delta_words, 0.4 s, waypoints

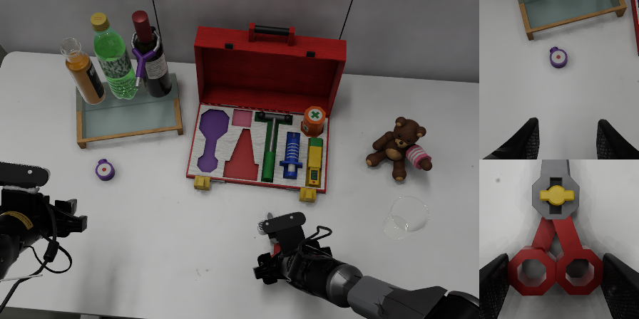R 89 931 222, -10 95 31, 96 1 28, 64. L -292 728 262, 8 81 58, 99 0 -14, 40. Camera 954, 0 91 42, 100 0 0

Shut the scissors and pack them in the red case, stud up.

R left 30 up 39 away 56 tipaway 1 cw 6 close 41 L right 0 tipaway 0 open 1
